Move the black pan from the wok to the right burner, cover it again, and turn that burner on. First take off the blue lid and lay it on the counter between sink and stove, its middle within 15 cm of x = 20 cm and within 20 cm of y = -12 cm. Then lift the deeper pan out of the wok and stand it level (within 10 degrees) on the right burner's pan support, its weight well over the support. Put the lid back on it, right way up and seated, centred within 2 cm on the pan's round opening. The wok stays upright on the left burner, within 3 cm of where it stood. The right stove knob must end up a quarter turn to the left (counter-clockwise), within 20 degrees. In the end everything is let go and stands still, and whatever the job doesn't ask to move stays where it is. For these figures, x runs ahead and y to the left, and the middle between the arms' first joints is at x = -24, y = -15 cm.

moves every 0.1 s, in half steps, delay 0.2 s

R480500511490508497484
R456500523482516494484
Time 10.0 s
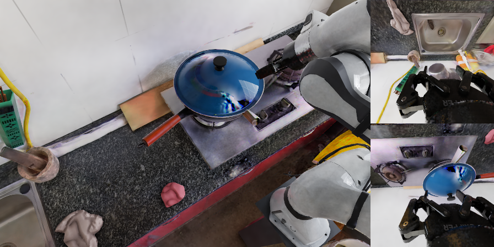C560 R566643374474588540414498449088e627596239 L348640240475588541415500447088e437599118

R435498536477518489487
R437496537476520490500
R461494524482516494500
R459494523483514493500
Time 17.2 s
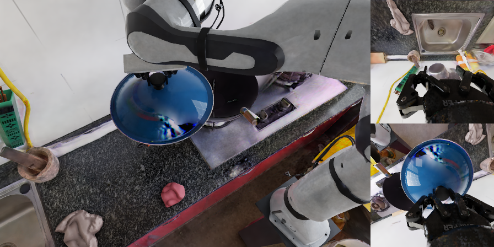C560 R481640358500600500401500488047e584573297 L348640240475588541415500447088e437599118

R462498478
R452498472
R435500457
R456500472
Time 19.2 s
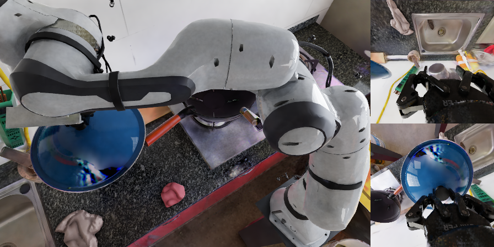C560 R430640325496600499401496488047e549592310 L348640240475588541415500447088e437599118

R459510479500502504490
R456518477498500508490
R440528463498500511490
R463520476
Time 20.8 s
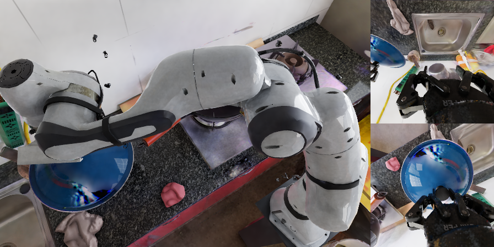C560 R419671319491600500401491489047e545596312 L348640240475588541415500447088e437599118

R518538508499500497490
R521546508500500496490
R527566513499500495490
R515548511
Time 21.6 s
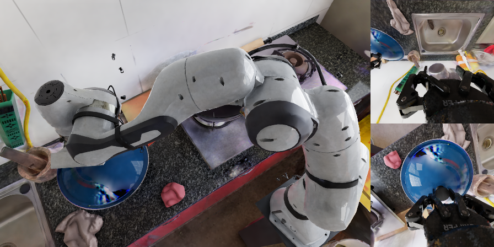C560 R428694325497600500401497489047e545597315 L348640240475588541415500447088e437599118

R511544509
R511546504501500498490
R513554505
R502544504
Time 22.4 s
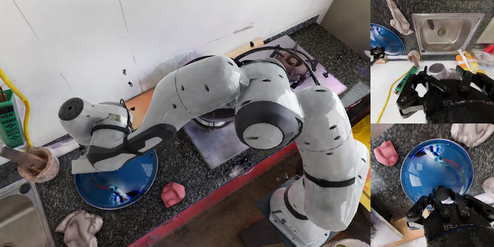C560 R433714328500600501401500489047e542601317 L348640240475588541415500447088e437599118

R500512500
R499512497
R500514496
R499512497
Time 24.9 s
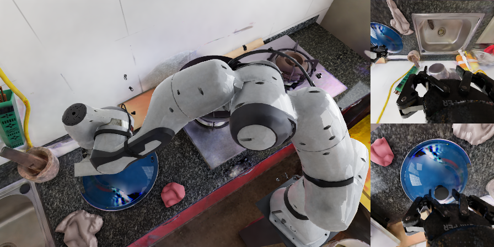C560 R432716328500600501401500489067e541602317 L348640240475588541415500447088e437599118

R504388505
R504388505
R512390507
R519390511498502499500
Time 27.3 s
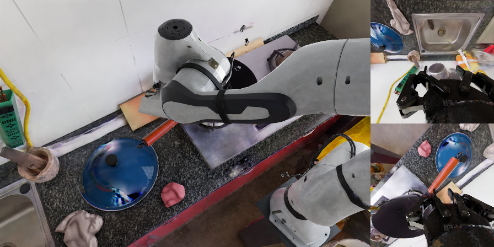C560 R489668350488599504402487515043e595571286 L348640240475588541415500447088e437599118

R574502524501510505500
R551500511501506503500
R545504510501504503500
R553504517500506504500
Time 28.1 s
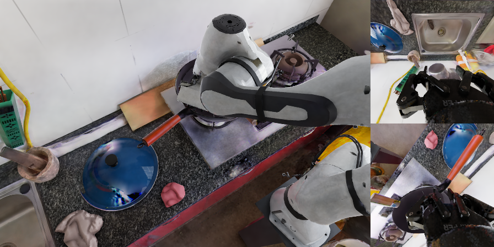C560 R512668357483598507405482526043e608573275 L348640240475588541415500447088e437599118

R574504524500508504500
R549502512500504504500
R542502511501506503500
R554502518501508503500
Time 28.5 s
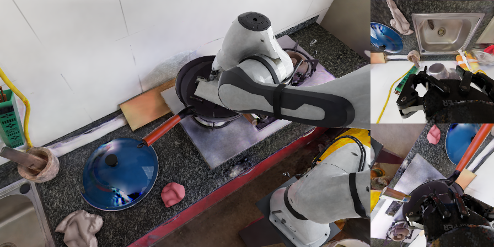C560 R523669361481598508407480531043e613575269 L348640240475588541415500447088e437599118

R574504524501508505500
R550502513
R547504511501504503500
R554506518500506500500
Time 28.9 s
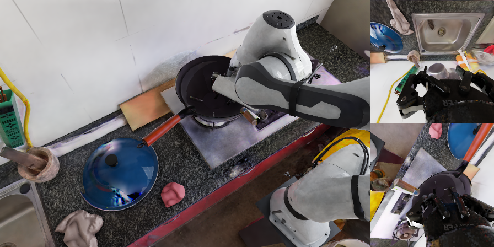C560 R535669365478597509410476536043e617577265 L348640240475588541415500447088e437599118

R574506524501506503500
R550504513
R547506511500502500500
R554508515
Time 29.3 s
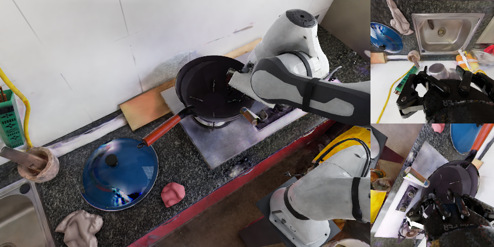C560 R546670369477597511412474539043e619579261 L348640240475588541415500447088e437599118

R562508520500502500500
R550506513
R537506508
R531506506
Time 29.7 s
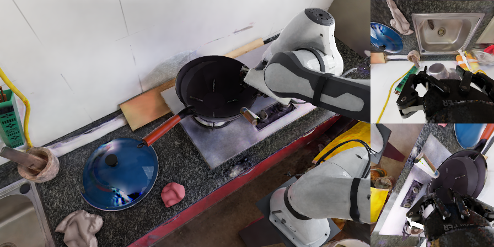C560 R557671373477597511413474541043e619580259 L348640240475588541415500447088e437599118

R527504506
R520504505
R519504504
R517504503
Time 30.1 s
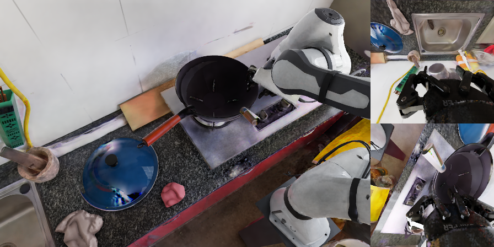C560 R563672374477597511413474541043e619580258 L348640240475588541415500447088e437599118

R517504503
R514502504
R514502504
R509502501
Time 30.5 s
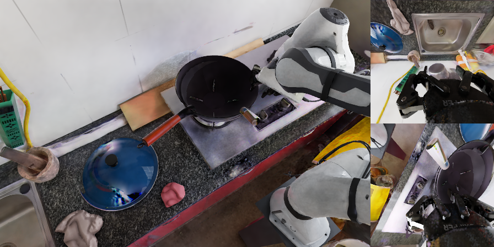C560 R566673375477597511413474541043e619580258 L348640240475588541415500447088e437599118

R504502500
hold
hold
R496522502
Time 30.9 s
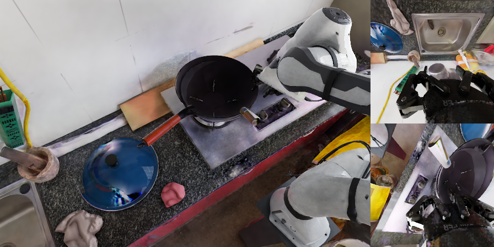C560 R567673376476597511413474541043e619580258 L348640240475588541415500447088e437599118

R493538505
R490536506
R490524506
R494518503
R494522503
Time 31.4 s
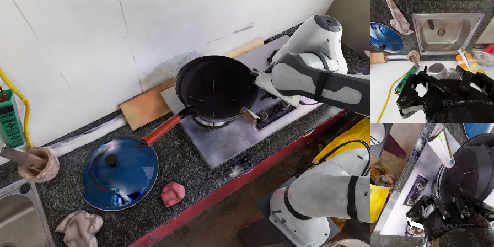C560 R566679376477597511412475541043e618578262 L348640240475588541415500447088e437599118

R494518503
R495514501
R497510501
R497512501
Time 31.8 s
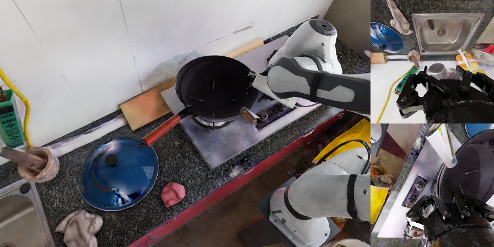C560 R565682377477597511412475541043e617577265 L348640240475588541415500447088e437599118

R495512501
R495514501
R496508502499498502460
R499502502499498502460
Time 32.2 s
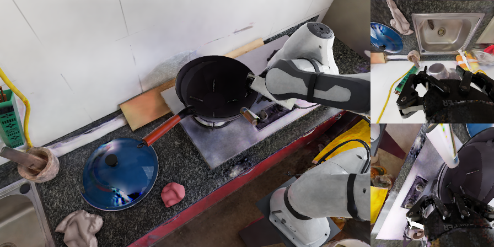C560 R564685377477597511412475541043e616576266 L348640240475588541415500447088e437599118

R500500500500500500460
R498500499500500500470
R498502499500500500479
R500500500500500500489
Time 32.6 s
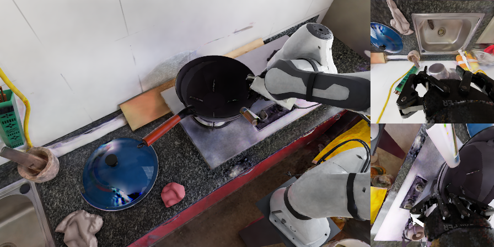C560 R564685378477597511412474540016e616576268 L348640240475588541415500447088e437599118

hold
hold
R501474498501500503500
R500448500
R500418500501500505496
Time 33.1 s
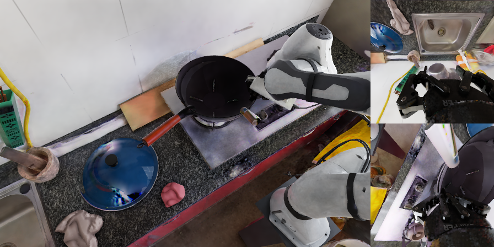C560 R564685378477597511412474540005e617576267 L348640240475588541415500447088e437599118

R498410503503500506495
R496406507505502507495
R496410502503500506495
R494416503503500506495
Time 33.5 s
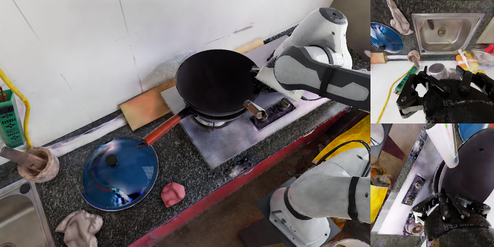C560 R565672377474596511413472540005e619579260 L348640240475588541415500447088e437599118

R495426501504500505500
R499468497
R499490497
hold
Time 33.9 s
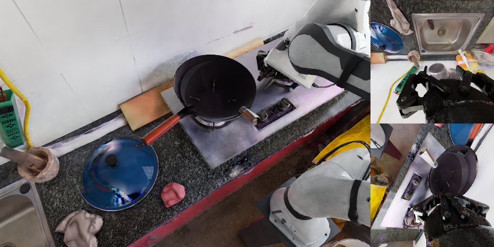C560 R564656378470595514414467539000e621582255 L348640240475588541415500447088e437599118

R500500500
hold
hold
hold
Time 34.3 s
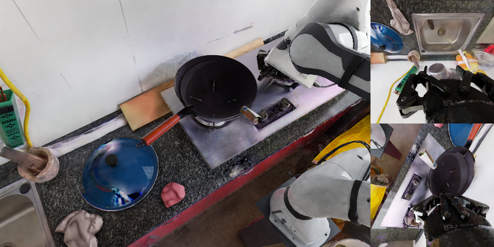C560 R564656377470595514414467539000e622582255 L348640240475588541415500447088e437599118

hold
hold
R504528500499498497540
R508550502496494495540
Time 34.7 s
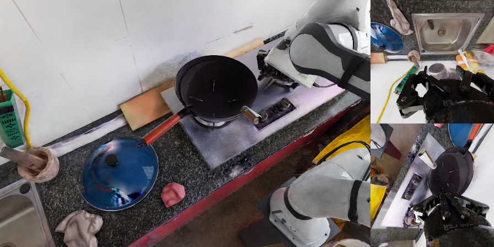C560 R564656377471595514414467539000e621582255 L348640240475588541415500447088e437599118

R509556505496494495540
R505526507499498497531
R503516502501498498522
R503520499499498497513
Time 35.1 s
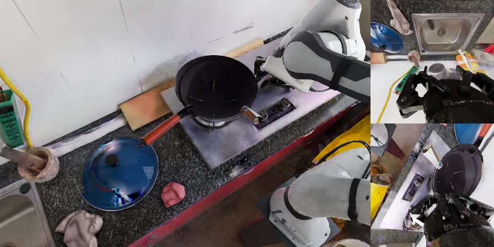C560 R565664378473596511412471538026e620580258 L348640240475588541415500447088e437599118

R503526502
R502522504498498499500
R503516502
R502514504498498499500
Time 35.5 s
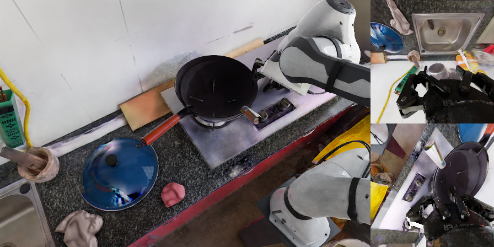C560 R566668378475596511411473537043e620580259 L348640240475588541415500447088e437599118

R502514504
R502516504499498497500
R502512501
R500506500
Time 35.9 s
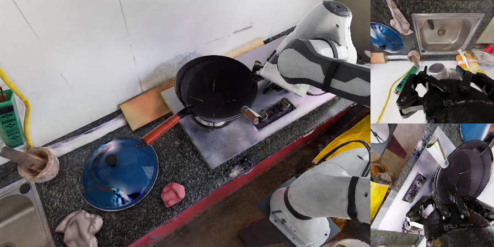C560 R566671378475596510411474536043e619579261 L348640240475588541415500447088e437599118

hold
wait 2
R495520504
R493538505
R491538504
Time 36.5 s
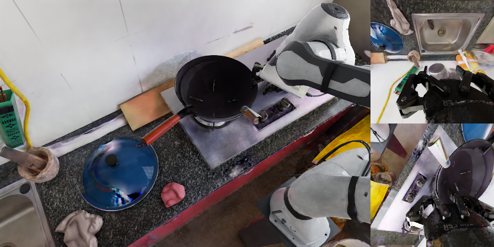C560 R567673378476597510410474536043e618578262 L348640240475588541415500447088e437599118

R492526502
R494518503
R495524501
R494520503
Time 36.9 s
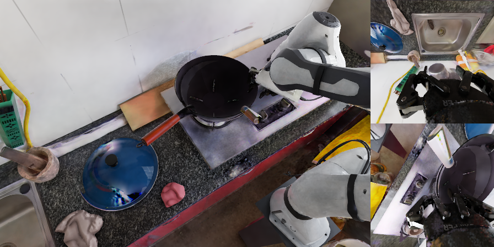C560 R565679379476597510410475536043e617577266 L348640240475588541415500447088e437599118

R495514501
R497510501
R497512501
R496512502
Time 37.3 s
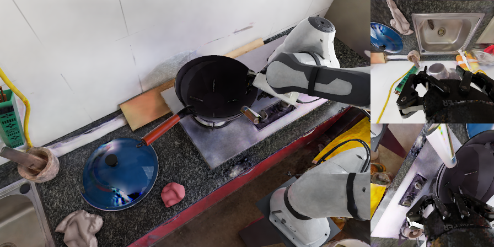C560 R564683379476597510410475536043e616576268 L348640240475588541415500447088e437599118

R495514501
R497510501499500502460
R498504499499500502460
R500500500500500500460
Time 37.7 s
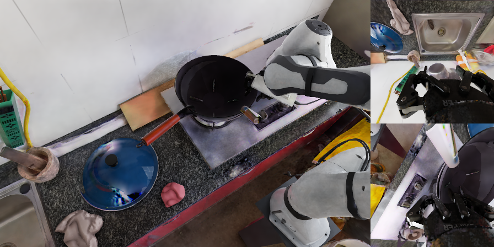C560 R564685379476597509410475536042e616575270 L348640240475588541415500447088e437599118

R498500499500500500469
R500500500500500500479
R500500500500502500489
hold
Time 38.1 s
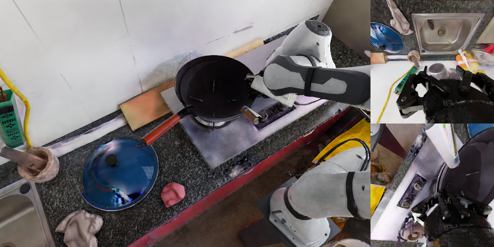C560 R564686379476597509410474536008e615575270 L348640240475588541415500447088e437599118

hold
R500478500501500503500
R500458500
R500436500502500504496
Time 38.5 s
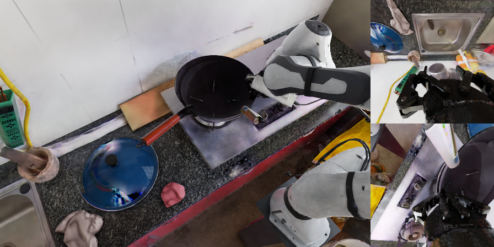C560 R564685379476597509410474536005e616575270 L348640240475588541415500447088e437599118

R499430502502500504495
R496424507503500506495
R498426503501500505495
R498428503503500506495
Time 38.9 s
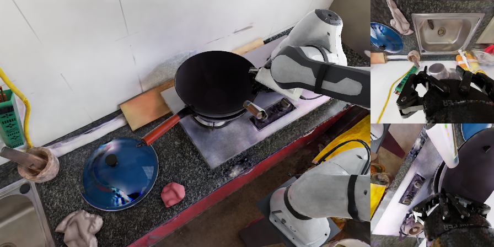C560 R564675379474596510411472536005e618578264 L348640240475588541415500447088e437599118

R497428505503500506495
R496432502501500505495
R495436504501500505495
R496458502
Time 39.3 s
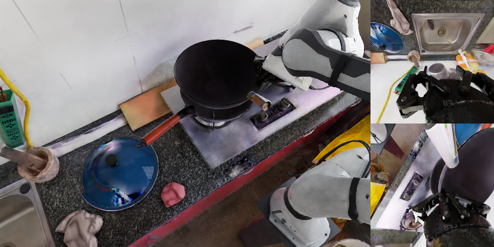C560 R564662379472595511412470535005e620580259 L348640240475588541415500447088e437599118

R495480501
R496492502
R495490504
R497486505
